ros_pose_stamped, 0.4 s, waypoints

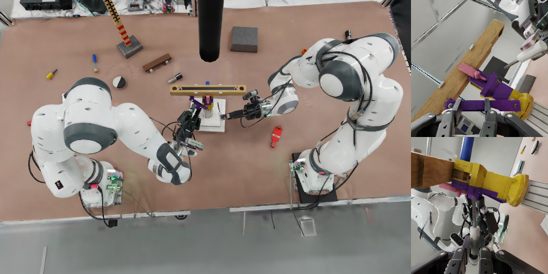R 208 -88 183, -20 98 9, 29 14 -95, 13. L 248 31 216, 85 -46 26, -4 -54 -84, 34. Camera -177 11 1164, 29 -1 -96, -6 -100 0
right_pose: {position: {x: 0.2076, y: -0.0877, z: 0.1830}, orientation: {x: -0.653, y: -0.172, z: -0.044, w: 0.736}}
right_gripper: {position: 0.0132}
left_pose: {position: {x: 0.2479, y: 0.0309, z: 0.2163}, orientation: {x: -0.433, y: 0.427, z: -0.764, w: 0.217}}
left_gripper: {position: 0.0339}

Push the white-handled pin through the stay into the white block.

right_pose: {position: {x: 0.1789, y: -0.0168, z: 0.1606}, orientation: {x: -0.632, y: 0.011, z: -0.022, w: 0.774}}
right_gripper: {position: 0.0000}
left_pose: {position: {x: 0.2477, y: 0.0307, z: 0.2163}, orientation: {x: -0.433, y: 0.426, z: -0.764, w: 0.217}}
left_gripper: {position: 0.0000}
